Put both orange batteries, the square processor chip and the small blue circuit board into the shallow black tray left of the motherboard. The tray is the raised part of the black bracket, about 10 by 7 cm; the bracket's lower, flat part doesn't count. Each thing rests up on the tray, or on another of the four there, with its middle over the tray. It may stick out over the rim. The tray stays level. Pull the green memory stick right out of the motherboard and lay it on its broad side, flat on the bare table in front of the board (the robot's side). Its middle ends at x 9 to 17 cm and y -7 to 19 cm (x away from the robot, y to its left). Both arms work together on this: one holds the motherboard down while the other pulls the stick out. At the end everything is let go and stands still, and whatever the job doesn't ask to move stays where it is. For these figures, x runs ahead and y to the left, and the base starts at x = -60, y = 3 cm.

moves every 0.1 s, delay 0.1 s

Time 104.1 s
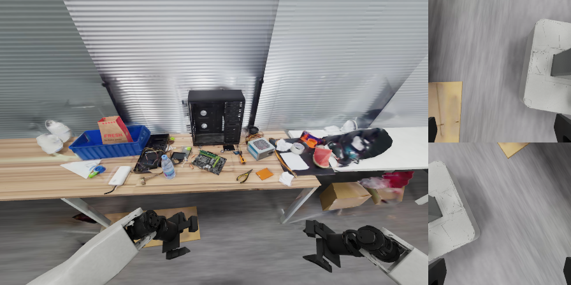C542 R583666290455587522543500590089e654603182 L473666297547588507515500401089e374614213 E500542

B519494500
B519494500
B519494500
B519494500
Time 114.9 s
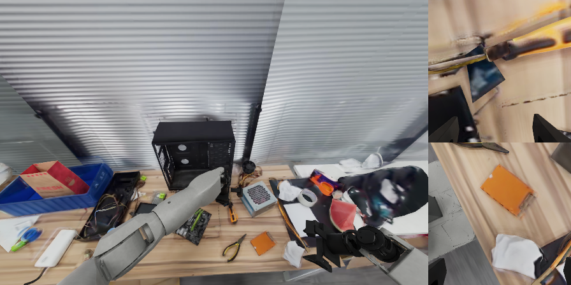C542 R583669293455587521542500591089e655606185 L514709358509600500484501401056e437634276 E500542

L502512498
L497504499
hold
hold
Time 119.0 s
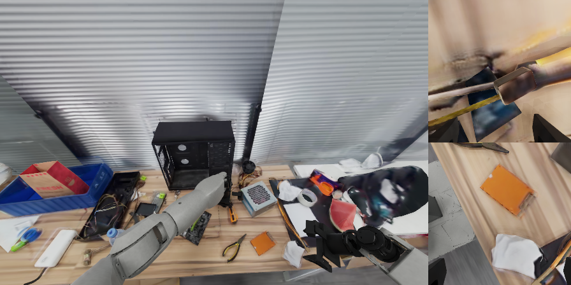C542 R583669293455587521542500591089e655606185 L514720358508600499483500402056e445636276 E500542

L506507498
L502507496
L499507493
L500504494
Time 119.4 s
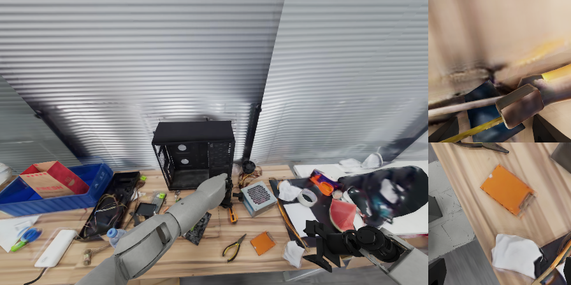C542 R583669293455587521542500591089e655606185 L515722357508600499482500402056e447636276 E500542

L501502495
L502502495
L502502496
L501502496
L502502496
L501502496
L501502495
L501502496
L502502495
L502502495
L502502496
L502502495
L501502495
L501502496
L502502496
L502502495
L501502495
L501502496
L502502495
L502502496
L502502495
L502502495
L501502496
L502502495
L502502495499501500495
L501502496499501500495
L502502496500501500494
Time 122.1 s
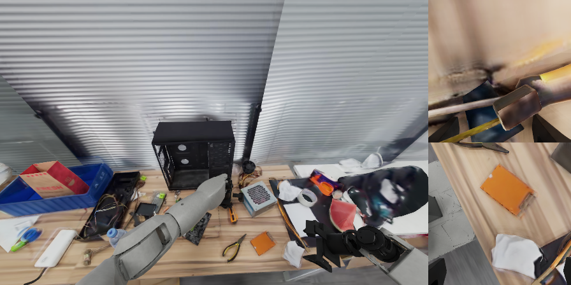C542 R583669293455587521542500591089e655606185 L516722357508600499482501402054e447636276 E500542

L502502496500500500494
L501502496500500500495
L501502496500500500494
L501502497499501500494
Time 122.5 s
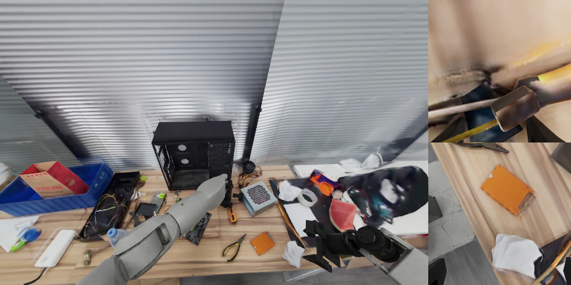C542 R583669293455587521542500591089e655606185 L516722357508600499481501402046e447637276 E500542

L501502497499501500494
L501502497500500500494
L500502497500500501494
L501502496499500501494
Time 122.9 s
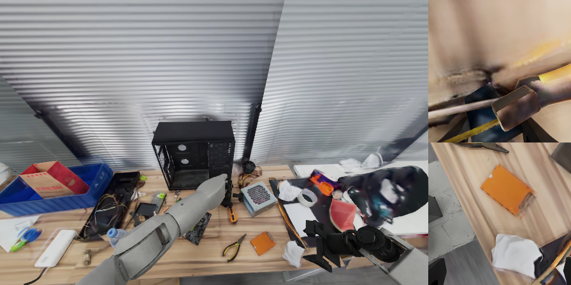C542 R583669293455587521542500591089e655606185 L516722357509600499481501402038e447636276 E500542

L501502496499500500494
L500502497499500500495
L500503496499500501495
L500502496500500501507
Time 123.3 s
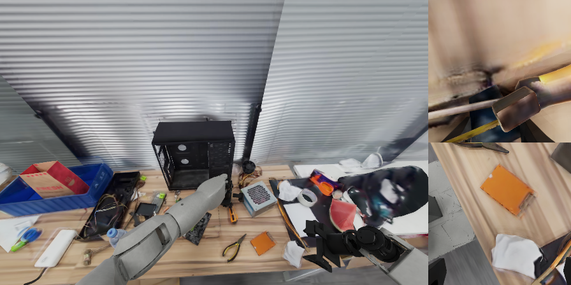C542 R583669293455587521542500591089e655606185 L516722357509600499481501402037e447636276 E500542

L499502497
L500502496
L501502496
L501502496
L501502496
L501502496
L500502496
L496500497
L491498497
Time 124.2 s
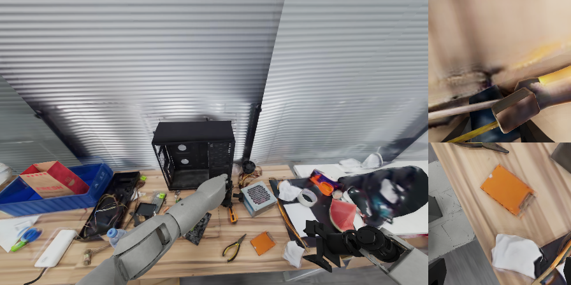C542 R583669293455587521542500591089e655606185 L516722357508600500481501402037e446637276 E500542

L486498496
L481498497
L481495497
L482492497499499500507
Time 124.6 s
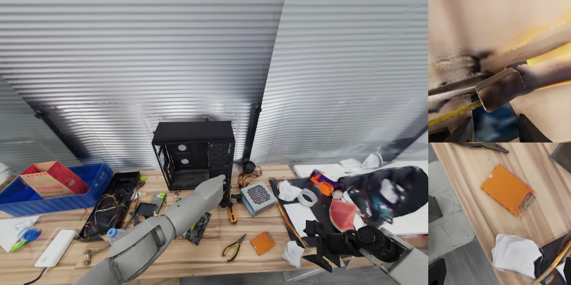C542 R583669293455587521542500591089e655606185 L511721355508600500481501402034e441637274 E500542

L485481497
L488471498
L500500500500500500507
L500500500
